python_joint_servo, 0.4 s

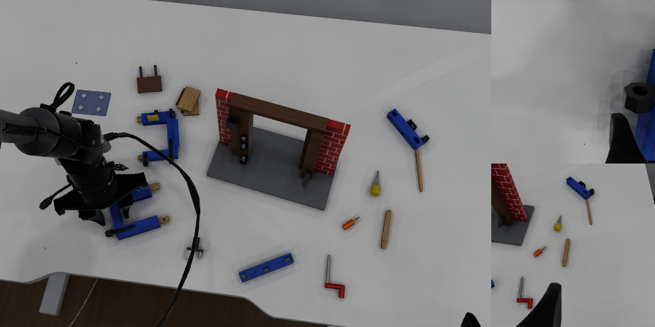R joints 7 1 -27 -1 68 8, 99 -296 301, 78 6 -62, 2 -100 -7, 100. L joints -10 118 -47 -6 30 -32, 251 242 24, -16 -6 -98, 45 -89 -2, 34. Camera 5 -17 886, 39 5 -92, 13 -99 0
right.servo_j([0.117, 0.010, -0.465, -0.022, 1.179, 0.134])
right.gripper.move(0.100)
left.servo_j([-0.169, 2.064, -0.819, -0.097, 0.531, -0.557])
left.gripper.move(0.034)

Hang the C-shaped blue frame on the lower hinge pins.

left.servo_j([-0.174, 2.091, -0.810, -0.114, 0.484, -0.533])
left.gripper.move(0.001)
